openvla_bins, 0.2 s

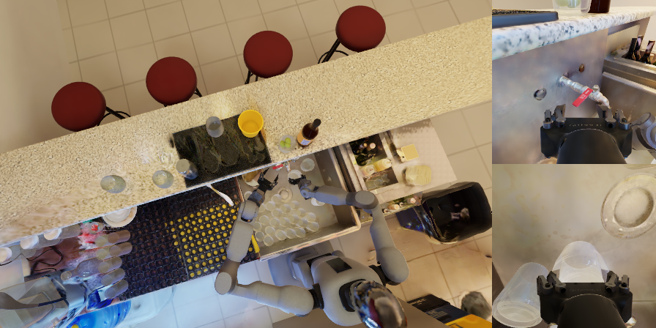R 353 92 1913, -13 -24 96, -96 28 -6, 79. L 154 44 1488, 48 -64 59, 84 54 -10, 61. Camera 1949, 0 -18 -98

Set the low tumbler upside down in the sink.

128 128 128 129 130 128 254 133 121 131 128 128 128 149
